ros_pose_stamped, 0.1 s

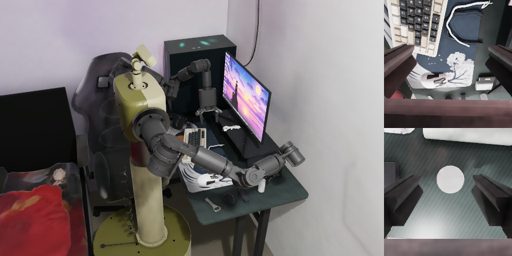R 542 -291 79, 0 38 -93, 100 0 0, 57. L 426 138 202, -3 -25 -97, 99 -17 1, 76. Camera -292 -1392 1320, 31 77 -56, 93 -37 0
right_pose: {position: {x: 0.5421, y: -0.2910, z: 0.0786}, orientation: {x: -0.694, y: -0.693, z: -0.136, w: 0.138}}
right_gripper: {position: 0.0570}
left_pose: {position: {x: 0.4258, y: 0.1385, z: 0.2020}, orientation: {x: 0.760, y: 0.638, z: -0.092, w: 0.087}}
left_gripper: {position: 0.0759}

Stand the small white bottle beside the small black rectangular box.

right_pose: {position: {x: 0.5339, y: -0.3037, z: 0.1281}, orientation: {x: -0.694, y: -0.693, z: -0.136, w: 0.137}}
right_gripper: {position: 0.0776}
left_pose: {position: {x: 0.4252, y: 0.1394, z: 0.1995}, orientation: {x: 0.760, y: 0.637, z: -0.095, w: 0.087}}
left_gripper: {position: 0.0776}
